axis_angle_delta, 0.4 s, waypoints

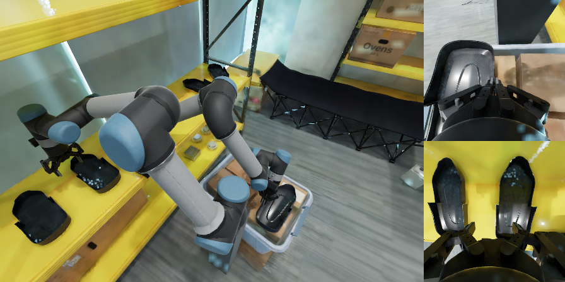R -259 403 153, -7 0 -100, 100 4 -7, 85. L 230 -348 -161, -48 -2 -87, 12 99 -9, 4. Camera -351 -385 848, 58 38 -72, 54 -84 0

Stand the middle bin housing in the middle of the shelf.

right position: 0.0 0.0 0.0; rotation: 0.09 -0.92 0.39 0.6; gripper: 8.5
left position: -0.1 0.2 -0.6; rotation: 0.69 -0.73 0.01 0.3; gripper: 0.0
